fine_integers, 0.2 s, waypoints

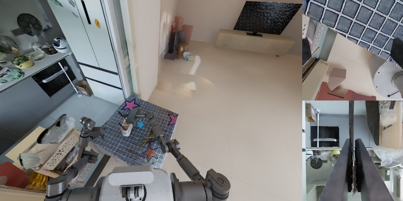R 667 199 244, 30 87 -40, -94 33 1, 2. L 478 435 160, 0 0 -100, -1 -100 0, 94. Camera -47 -66 1257, 67 -3 -74, -5 -100 -1
66656,19871,24401,-11899,16935,7959,231,47752,43496,16049,31371,-108,34,9396

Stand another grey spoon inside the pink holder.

66656,19871,18401,-11756,17023,8048,0,47759,43488,16072,31369,-113,52,9396
